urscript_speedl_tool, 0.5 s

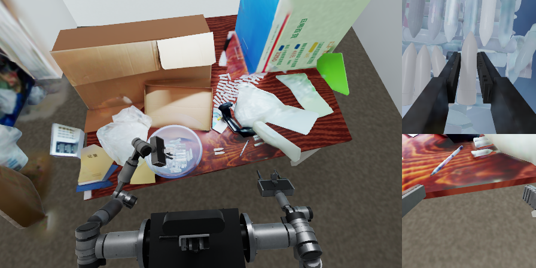R 370 1149 315, -4 62 78, 100 1 4, 92. L -187 1208 427, 42 90 8, 17 1 -99, 15. Camera 1291, 0 90 43, 100 0 0

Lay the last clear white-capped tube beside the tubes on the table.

speedl(in_tool([0.000, 0.000, 0.000, 0.00, 0.00, 0.00]), a=5) # right
rq_move(0) # right
speedl(in_tool([0.212, 0.020, -0.017, 0.12, 0.06, 0.01]), a=5) # left
rq_move(255) # left
